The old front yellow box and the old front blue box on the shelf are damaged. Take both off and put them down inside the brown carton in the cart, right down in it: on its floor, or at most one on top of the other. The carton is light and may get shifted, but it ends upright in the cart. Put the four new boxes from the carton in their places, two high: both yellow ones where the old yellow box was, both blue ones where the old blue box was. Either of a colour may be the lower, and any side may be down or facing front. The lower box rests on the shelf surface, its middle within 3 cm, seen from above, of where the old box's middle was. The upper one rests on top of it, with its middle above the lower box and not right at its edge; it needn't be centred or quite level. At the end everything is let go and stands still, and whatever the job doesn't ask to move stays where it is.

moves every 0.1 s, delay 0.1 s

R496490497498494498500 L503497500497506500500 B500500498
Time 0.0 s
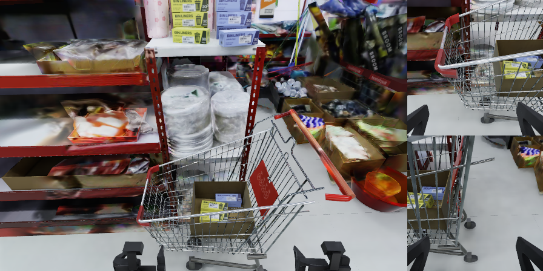C535 R581659326504537593600498497089e571647168 L457659327503535594600498498089e460647168 E500536

R491481494496488497500 L506495500494512500500
R491472493496485495500 L505491500493515500500
R492472493497485494500 L502487503493514501500
R491474492497484494500 L504488503493515502500
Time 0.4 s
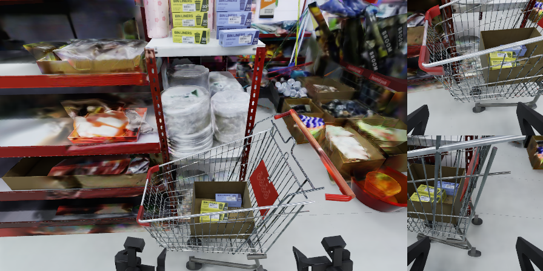C535 R577652324490542590599495513089e581646168 L460658325518543588598496481089e450647170 E500536

R491474492496485494500 L505489502494515502500
R492474493497485494500 L503489502494515502500
R490472494498485494500 L503489502493514503500
R491472494498485493495 L503489503494515503494
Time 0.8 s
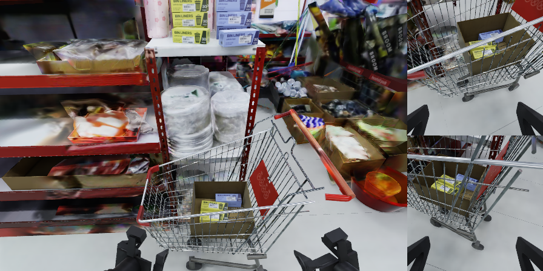C535 R573643321474549583593490535089e599644171 L463655325536553577592494461089e434647178 E500536

R491473494498485493495 L504488504494515503494e445489532
R491473495499485493500 L504490503494515504495e443485534
R491473496499485493500 L505491502493516505500e443482537
R490472498499486494500e553480533 L504491502493517506500e445478541
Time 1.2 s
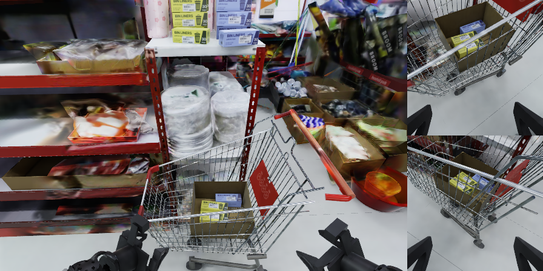C535 R568633318460554574582485555084e618639179 L466650325549560564582493444083e415643189 E500536

R490471499499486494500e553477538 L503490503493517506500e446475544
R489471500499484493500e551475543 L503489504494517506500e447470546
R488470501499483493500e548473547 L503489504494517506500e444462549
R489468504500484493495e545470552 L502489504494517507500e443454552
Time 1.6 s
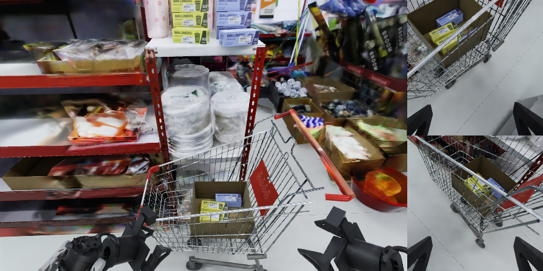C535 R564623317450559564569482570084e636631193 L469646324558567547569491428082e397634203 E500536

R488468505500484493495e542467554 L502488503494519508500e447450556
R488469508500484493500e539464557 L501487504494520509494e452448559
R488468510499484493500e535460559 L500485505494520510494e459448560
R488467514499484493500e532456564 L500484506495521510500e465448561
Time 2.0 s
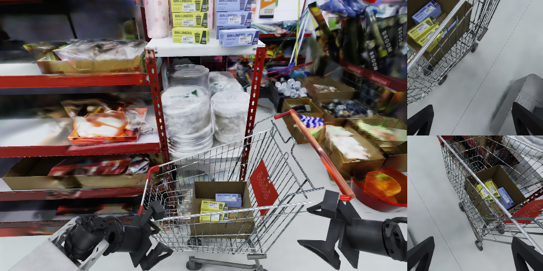C535 R558612318442563552552479583080e650621210 L472644323561574530554489416078e383622217 E500536

R487463516499482493500e530450570 L501483505494522511500e471449562
R484459521498480493500e526445578 L502483505494523511500e476449564
R483454525497478492500e521441586 L502481506495525512500e481450566
R480448530497476491500e515438596 L501480506495527514500e486450569
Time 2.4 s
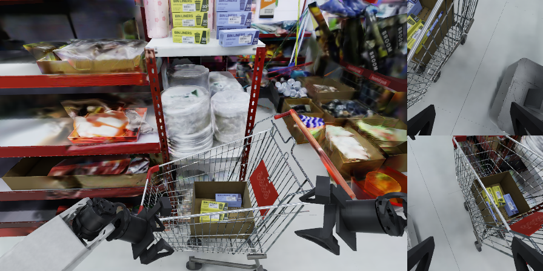C535 R554606320439567543540479589080e656612224 L475642323560578516540487409076e377613230 E500536

R478442535496473490500e508435605 L501478506495529515500e491451571
R481445533497475491500e507437595 L499480506496525513500e492456562
R479439537496472490494e501433604 L497483507497521512500e493460552
R477432541496469488494e494428613 L495485507498516510500e494465542
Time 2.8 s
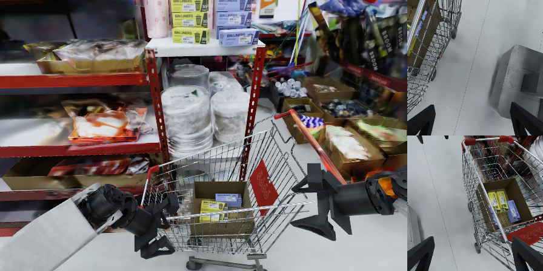C535 R551601323436569535530480593079e657607236 L477639322557582504527486405076e375607240 E500536

R480437538497472489500e494431602 L494487508498512508500e494470533
R484442535497475489500e496434591 L493490508499508506500e495475525
R487446532498478489500e497436582 L494492508500505504500e496481517
R485442535498476488500e491433588 L495493508502502503500e497488510
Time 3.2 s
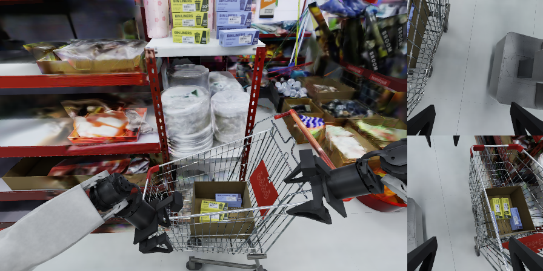C535 R547596326434570527519482596074e657603246 L476637322552585495517485403076e374600247 E500536

R484440537498475488500e486432590 L497496507
R484439538498474488500e483433589 L499499504
R486443535499477489500e484437580 L500501502
R486444534499478488500e482437577 L500502502
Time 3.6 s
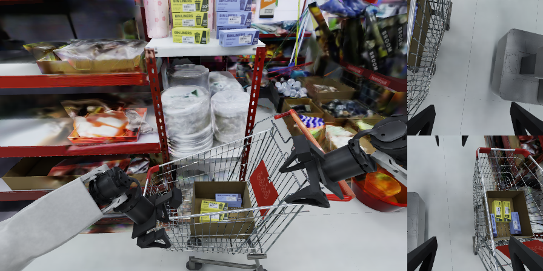C535 R545591330434573519509483598074e656596256 L475635324550586496516487402076e373597250 E500536

R486446532499478489500e481439573 Le498494502
R486449530499480489500e481441567 Le497492503
R488453528500482490500e483444560 L499498501
R489457526500483491500e484447553 L498495504
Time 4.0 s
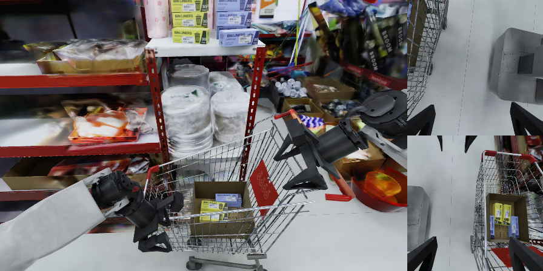C535 R543585334436576511498484599074e654590265 L476637323550587495516485402076e373596250 E500536

R490461523501485492500e485451547
R492465521501487492500e487455540 L500502499
R493469519501489493500e488459534
R494475516502492495500e491466526 Le497491503
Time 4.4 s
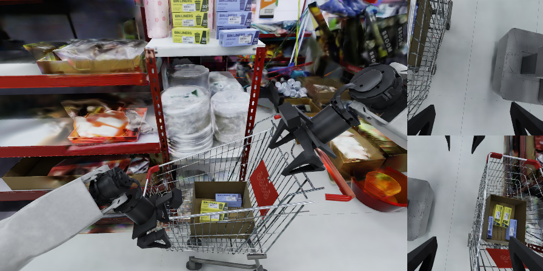C535 R541578338439579504487485598074e652581274 L475636324550587497516487402076e372595250 E500536

R496482512502494497500e494475517 Le497492503
R497488507502497498500e497485510 L499498501
R499494503 L499498502
L501502498
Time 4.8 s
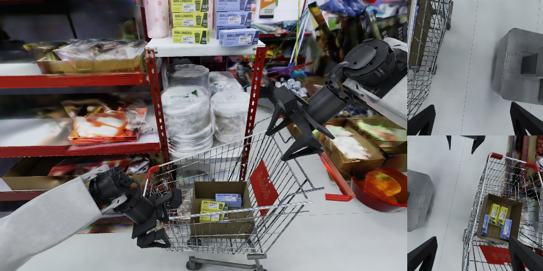C535 R540572341441581502481484597074e650573280 L475636325550587497516488402076e372594251 E500536

R499504501 L501502498
R499504501 L501502499
R498504500
R498503500
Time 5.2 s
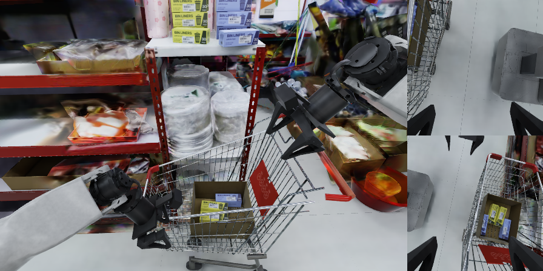C535 R540571341441581502481483597074e650573280 L475636324550587496516487402076e372594251 E500536

hold
hold
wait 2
Le497490503
Le494481506
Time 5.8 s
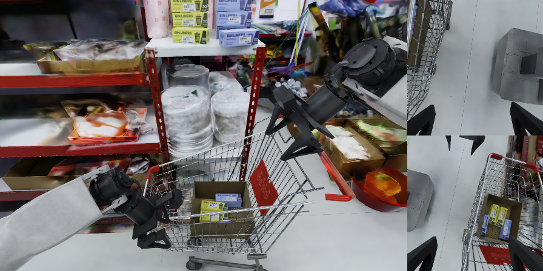C535 R539572341441581502480484597074e650573280 L476637324550587496516487402076e372593251 E500536

L498496502e493476507
L498493506e493475508
L499496503e494475508
L500503497e494474507
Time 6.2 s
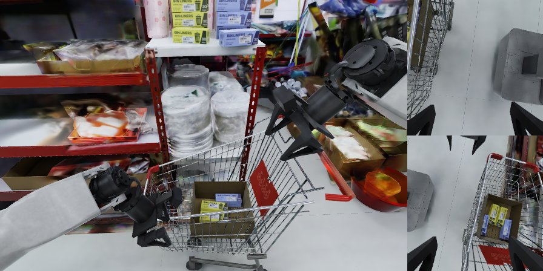C535 R539572341441581502480484597074e650573280 L475635325550587497516488402076e370586253 E500536

Le495474507
L499498502e495473508
L498497503e495473508
L498499501e496473507
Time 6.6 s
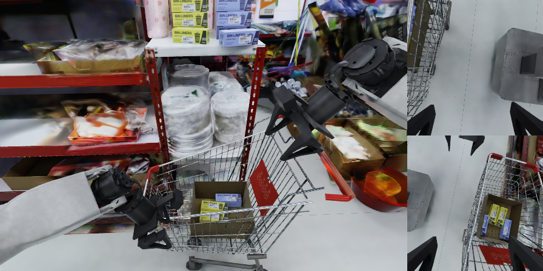C535 R539572341441581502480484597074e650573280 L476636324550587496516487402076e368579255 E500536

L498502499e497474507
Le498475507
Le498474508
Le499474508
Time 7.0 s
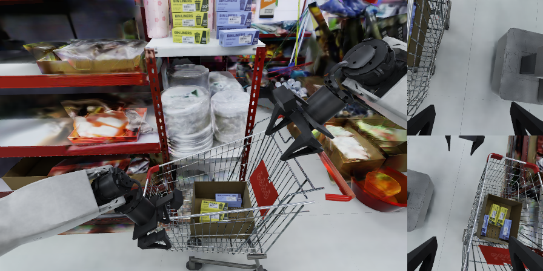C535 R539572341441581502480484597074e650573280 L476636324550587496516487402076e367572258 E500536

Le499474508
Le500474508
Le501473509
Le502471509
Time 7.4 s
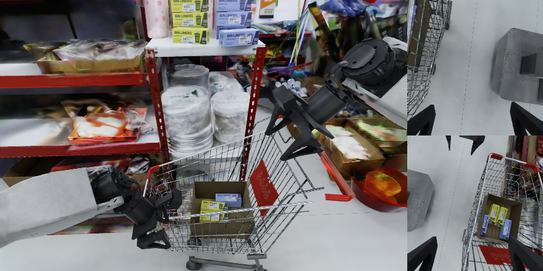C535 R539572341441581502480484597074e650573280 L475636324550587496516487402076e367564260 E500536

Le503472508
R501498500 L498499499e503472506
R501495499 L498501496e503473505
R500495500 L498504495e504475506
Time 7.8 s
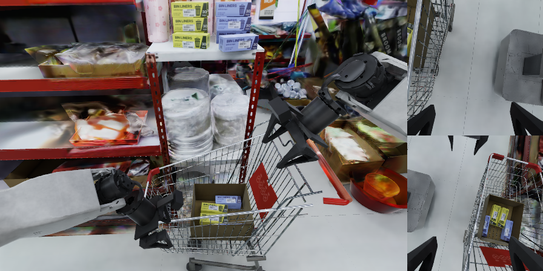C536 R541573339441581501480484597074e652570278 L478634324550586498516488402076e370557260 E500536

L499503497e505477506
R501502499 L499503499e505479506
R501504499 L500502499e505481506
R500503499 L500505497e506482506
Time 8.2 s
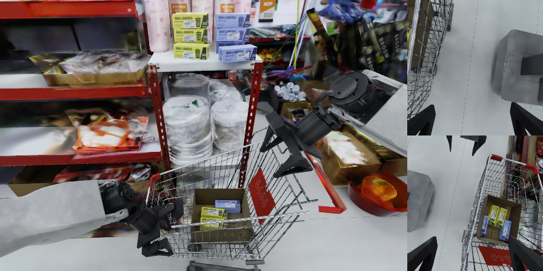C536 R537582338441581501479484597074e649575274 L474645322550586497517487402076e368560259 E500536

R500502500 L500505498e506483506
R500502499 L499504499e506485505
R500503499 L500503500e505488504
R500503500 L500503500
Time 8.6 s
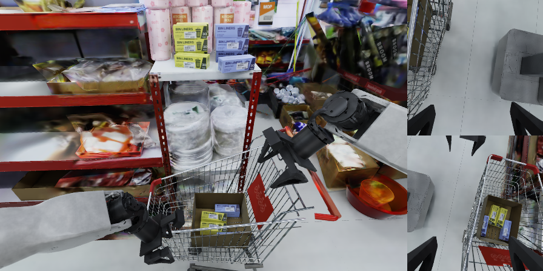C535 R540591341441581500479484596074e653579276 L477655324550587497518487402076e373565262 E500536

R499505500 L500505500
R499506500 L499506500
R500505499 L500505500
R500502500 L500502501
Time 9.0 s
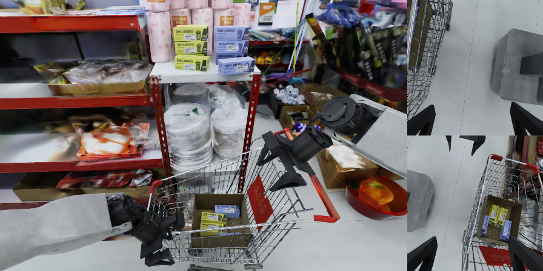C535 R536594339441581501480484597074e648580272 L473657322550586497516487402076e368565263 E500536

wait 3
B505501497
B510501494
B515502492
B518503491
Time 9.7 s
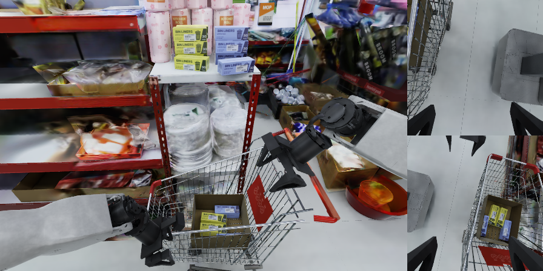C535 R536594340441581501480484597074e648580272 L473658323550586496516487402076e368566264 E500536

B519504491
B519504491
B519504491
B519504491
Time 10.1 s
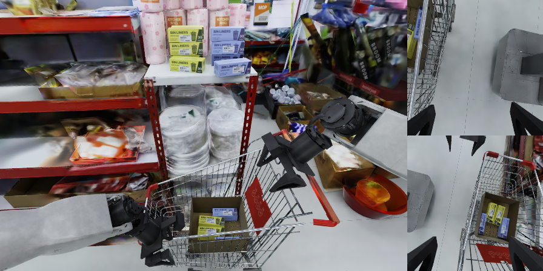C536 R537603337441581501479484597074e650588270 L474666320550586497517487402076e370574260 E500536

B519504491
B519504491
B519504491
B519504491
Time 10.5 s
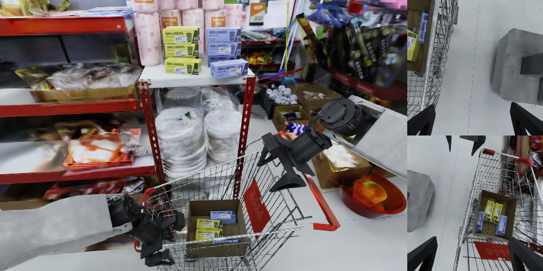C536 R537597335441581501480484597074e650583268 L474660319550586497516487402076e370569259 E500536

B519504490
B520504490
B520504491
B520504491
